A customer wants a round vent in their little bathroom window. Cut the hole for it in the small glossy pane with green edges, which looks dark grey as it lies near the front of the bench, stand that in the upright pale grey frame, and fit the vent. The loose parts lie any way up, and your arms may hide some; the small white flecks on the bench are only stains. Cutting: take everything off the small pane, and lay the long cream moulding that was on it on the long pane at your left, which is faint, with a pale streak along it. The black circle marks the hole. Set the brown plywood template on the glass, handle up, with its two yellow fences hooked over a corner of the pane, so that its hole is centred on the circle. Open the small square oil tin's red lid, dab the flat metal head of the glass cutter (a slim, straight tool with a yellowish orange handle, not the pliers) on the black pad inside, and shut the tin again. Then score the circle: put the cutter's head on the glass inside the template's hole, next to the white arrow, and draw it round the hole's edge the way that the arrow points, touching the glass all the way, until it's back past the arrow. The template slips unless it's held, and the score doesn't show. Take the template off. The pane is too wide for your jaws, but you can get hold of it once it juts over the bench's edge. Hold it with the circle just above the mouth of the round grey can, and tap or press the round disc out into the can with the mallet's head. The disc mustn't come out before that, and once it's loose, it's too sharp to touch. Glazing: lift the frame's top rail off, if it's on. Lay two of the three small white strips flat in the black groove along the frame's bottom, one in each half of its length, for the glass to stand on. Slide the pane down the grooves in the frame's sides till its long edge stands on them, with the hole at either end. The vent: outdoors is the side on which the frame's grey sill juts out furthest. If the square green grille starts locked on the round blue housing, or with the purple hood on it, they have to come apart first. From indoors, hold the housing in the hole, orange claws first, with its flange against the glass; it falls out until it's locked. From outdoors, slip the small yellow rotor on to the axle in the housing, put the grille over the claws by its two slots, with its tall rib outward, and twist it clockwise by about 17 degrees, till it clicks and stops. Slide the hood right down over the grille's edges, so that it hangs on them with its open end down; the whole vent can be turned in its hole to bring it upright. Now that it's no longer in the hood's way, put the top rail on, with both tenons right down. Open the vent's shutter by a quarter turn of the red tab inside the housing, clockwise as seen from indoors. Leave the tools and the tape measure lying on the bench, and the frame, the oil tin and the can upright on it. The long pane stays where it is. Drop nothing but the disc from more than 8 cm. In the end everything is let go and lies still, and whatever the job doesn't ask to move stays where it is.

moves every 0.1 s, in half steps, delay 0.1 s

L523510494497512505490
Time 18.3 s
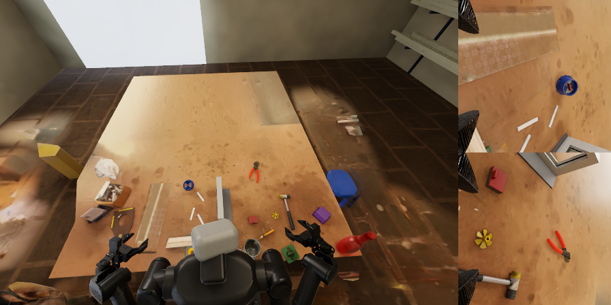C551 R589779337462556573590503544093e562761225 L367780317523561576596500471093e411758211

L547520488493524511490
L580536478487540516492
L602546474484552518500e469438443
L614552469482558519500e452428444
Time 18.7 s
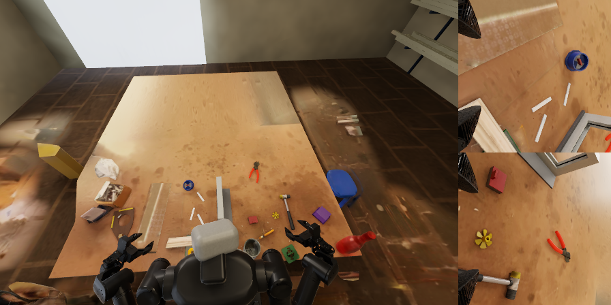C551 R589779336462556573590503544093e562761225 L382785314534568564584508447083e409753205

L616554462479560522500
L617552464482560522500
L620550467484560521500
L620550467482560519500
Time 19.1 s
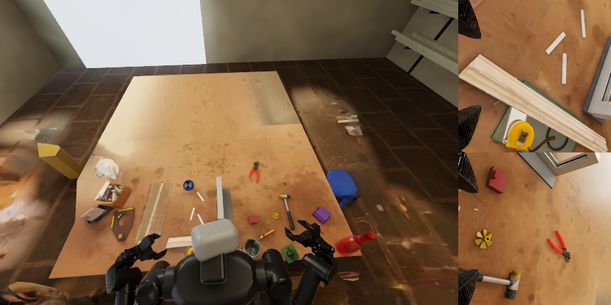C551 R589779336462556573590503544093e562761225 L404796307543582538553511416083e396742201

L621548468482560519500
L619546465482560519500
L620544467482560519500
L598534475486548514500
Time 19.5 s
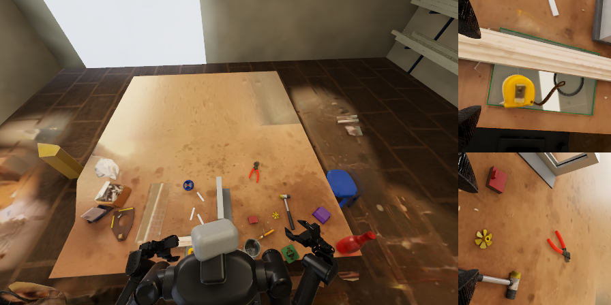C551 R589779336462556573590503544093e562761225 L426806301538592509514504401083e380739213

L578524478490538510500
L540514488497520505500
L519504495497508500500
hold
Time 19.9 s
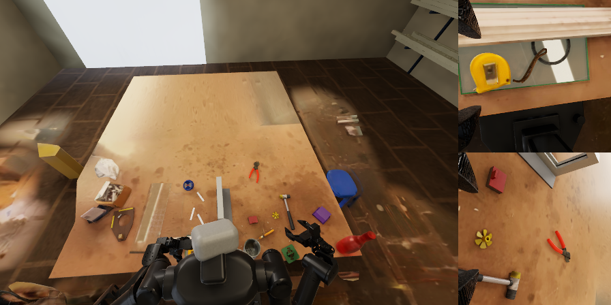C551 R589779336462556573590503544093e562761225 L436809298534594499497500400083e372741227

hold
hold
hold
L501518502500498500500
L503534503501496502500
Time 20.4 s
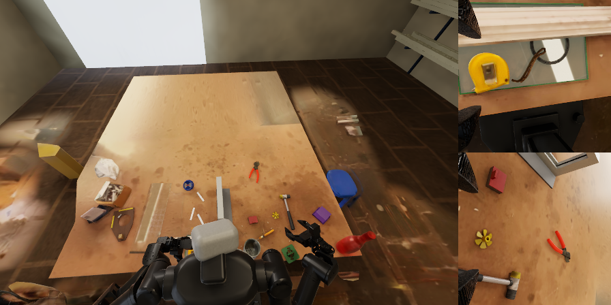C551 R589779336462556573590503544093e562761225 L436811299534594499497500400083e372742227

L506542501500496500500
L510542500499496498500
L508532501
L508522501
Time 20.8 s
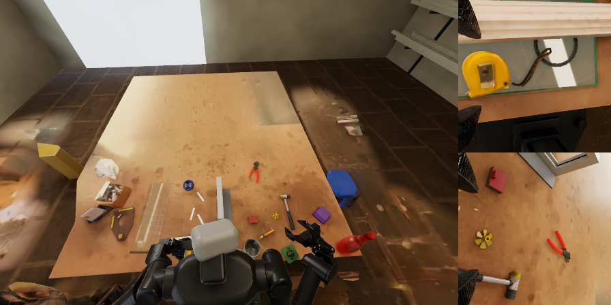C551 R589779336462556573590503544093e562761225 L437819299534594500500500400083e374744227

L507518502
L507518499
L503516497500500500463
L500500500500500500462
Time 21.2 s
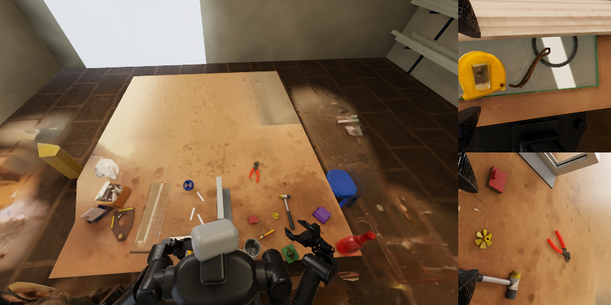C551 R589779336462556573590503544093e562761225 L438819300534594501499501400078e375745227

L500500500500500500469
L500500500500500500486
L500498500500500500486
L500498500500500500507
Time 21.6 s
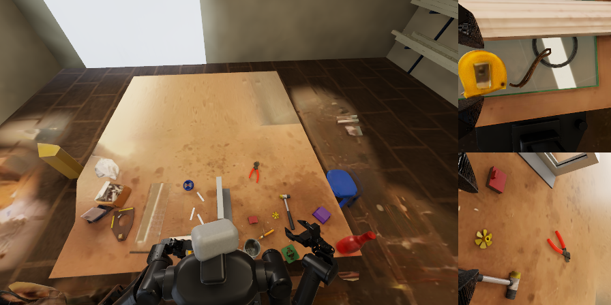C551 R589779336462556573590503544093e562761225 L438819300534594501499501400061e375745227

L500498500500500500507
L500498500500500500506
hold
hold
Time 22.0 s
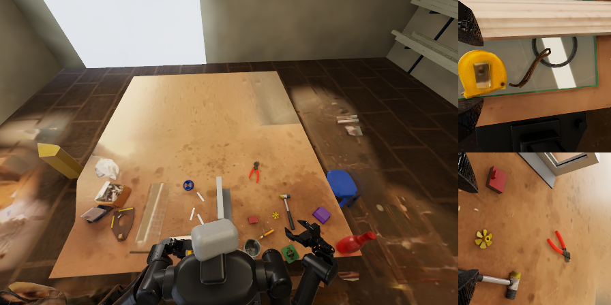C551 R589779336462556573590503544093e562761225 L438819300534594501499501400067e375745227

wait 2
L500504500
L500508500
L500512500
L502512499
L503508500500500500480
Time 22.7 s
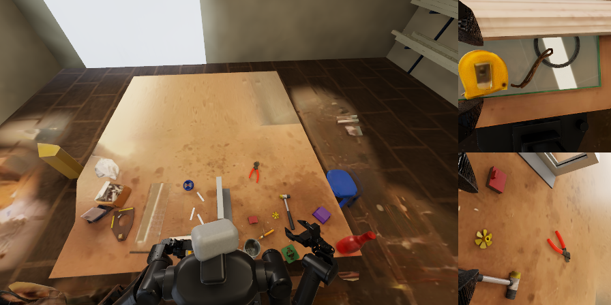C551 R589779336462556573590503544093e562761225 L437820300534594501499501400067e375745227

L503504500500500500480
L503502500500500500485
L503502500502500499487
L503502500500500497487
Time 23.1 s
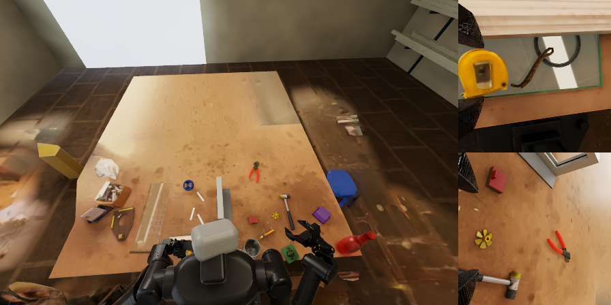C551 R589779336462556573590503544093e562761225 L437821300534594501499501400061e375745227

L503502500499500498487
hold
hold
hold
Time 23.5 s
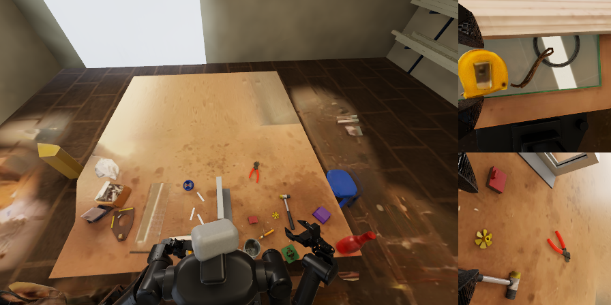C551 R589779336462556573590503544093e562761225 L438821300534594501499501400061e375745227

hold
L500478500
L500456500
L493436513
L485430525
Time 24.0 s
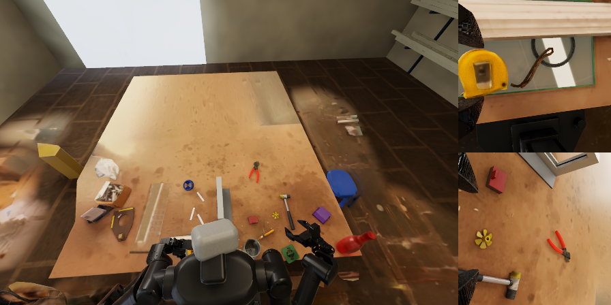C551 R589779336462556573590503544093e562761225 L437814300534594499499499400061e374745229

L456448569
L434468605
L413478625505498503490
L415478623
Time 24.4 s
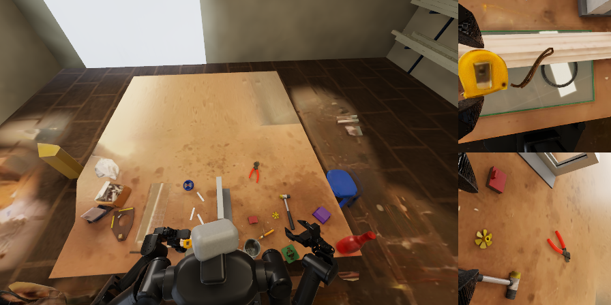C551 R589779336462556573590503544093e562761225 L426806316535594499498499400061e370745239

L415484623e473482587
L416490622e472476590
L415502618
L420514617
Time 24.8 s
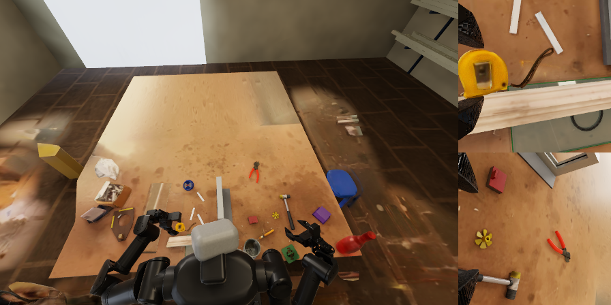C551 R589779336462556573590503544093e562761225 L410806339534594500499501400061e368744256

L423524614
L429528612e517496597
L449538583e518496576
L464546555
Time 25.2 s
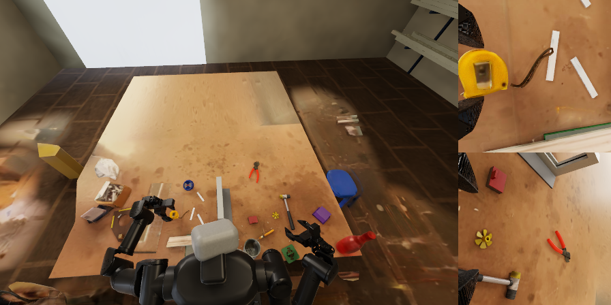C551 R589779336462556573590503544093e562761225 L395812360533594501499501400061e370744272

L488546523
L499536508
L504522502
L504514502
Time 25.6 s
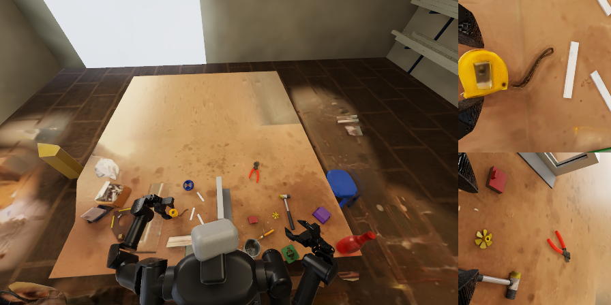C551 R589779336462556573590503544093e562761225 L393820363533594500499500400061e373745277

L503506503
L503500503
L502496506502502499520
L504496505502502499520
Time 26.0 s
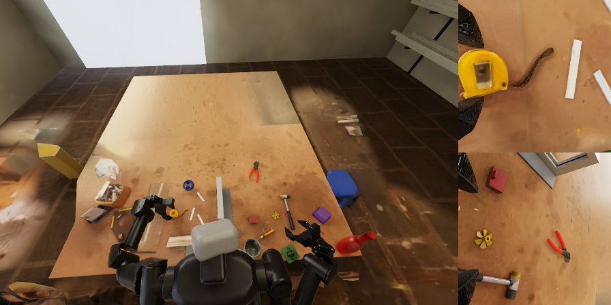C551 R589779336462556573590503544093e562761225 L393822363534594500499501400063e373746277

L503496503502500499516
L501498502502500499507
hold
hold
